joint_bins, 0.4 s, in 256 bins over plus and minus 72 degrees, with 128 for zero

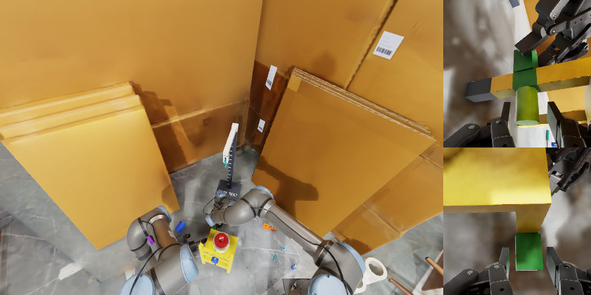R joints -49 -191 -50 -48 118 -127, 481 87 92, -53 17 -83, 31 95 0, 41. L joints -54 -214 -86 9 17 36, 406 124 91, 47 -84 -27, -10 -36 93, 40. Camera -73 52 1576, 70 -1 -72, 0 -100 2

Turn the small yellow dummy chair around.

123 140 108 136 122 122 118 138 152 98 118 142 121 117
